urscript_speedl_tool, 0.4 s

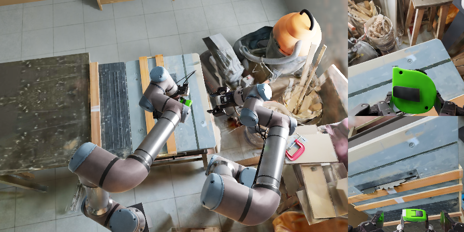R 178 1255 561, -67 72 15, -23 -1 -97, 88. L 40 1315 577, 34 94 -7, -21 0 -98, 64. Camera 1512, 0 93 37, 100 0 0

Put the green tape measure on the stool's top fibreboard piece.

speedl(in_tool([0.000, -0.002, 0.000, 0.00, 0.01, 0.00]), a=5) # right
rq_move(1) # right
speedl(in_tool([0.039, -0.007, 0.013, 0.01, 0.00, 0.00]), a=5) # left
rq_move(186) # left
